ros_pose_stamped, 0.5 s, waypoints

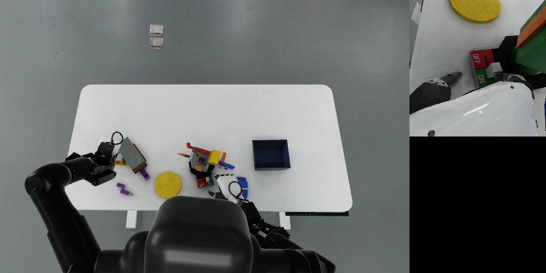R 313 -50 28, 21 71 -67, 97 -6 24, 44, tips -18 110 204, -18 177 219, -32 110 174, -53 115 167, -72 125 156. L 421 338 69, -26 1 -97, 97 -2 -26, 0, tips 30 123 189, 32 159 196, 39 126 149, 60 131 142, 82 135 135. Camera 15 -40 1221, 40 1 -92, -2 -100 -2
right_pose: {position: {x: 0.3127, y: -0.0496, z: 0.0282}, orientation: {x: -0.634, y: -0.660, z: -0.358, w: 0.186}}
right_gripper: {position: 0.0442}
right_thumb: {thumb_x: -0.0179, thumb_y: 0.1097, thumb_z: 0.2036}
right_index: {index_x: -0.0181, index_y: 0.1773, index_z: 0.2193}
right_middle: {middle_x: -0.0316, middle_y: 0.1097, middle_z: 0.1740}
right_ring: {ring_x: -0.0529, ring_y: 0.1152, ring_z: 0.1671}
right_little: {little_x: -0.0720, little_y: 0.1250, little_z: 0.1564}
left_pose: {position: {x: 0.4206, y: 0.3382, z: 0.0689}, orientation: {x: -0.709, y: -0.693, z: 0.088, w: 0.095}}
left_gripper: {position: 0.0000}
left_thumb: {thumb_x: 0.0304, thumb_y: 0.1226, thumb_z: 0.1886}
left_index: {index_x: 0.0322, index_y: 0.1587, index_z: 0.1963}
left_middle: {middle_x: 0.0387, middle_y: 0.1263, middle_z: 0.1485}
left_ring: {ring_x: 0.0603, ring_y: 0.1307, ring_z: 0.1418}
left_little: {little_x: 0.0815, little_y: 0.1345, little_z: 0.1354}

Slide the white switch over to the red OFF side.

right_pose: {position: {x: 0.3104, y: -0.0386, z: 0.0281}, orientation: {x: -0.633, y: -0.660, z: -0.358, w: 0.187}}
right_gripper: {position: 0.0414}
right_thumb: {thumb_x: -0.0179, thumb_y: 0.1096, thumb_z: 0.2036}
right_index: {index_x: -0.0180, index_y: 0.1775, index_z: 0.2192}
left_pose: {position: {x: 0.4169, y: 0.3415, z: 0.0654}, orientation: {x: -0.712, y: -0.691, z: 0.088, w: 0.094}}
left_thumb: {thumb_x: 0.0302, thumb_y: 0.1218, thumb_z: 0.1888}
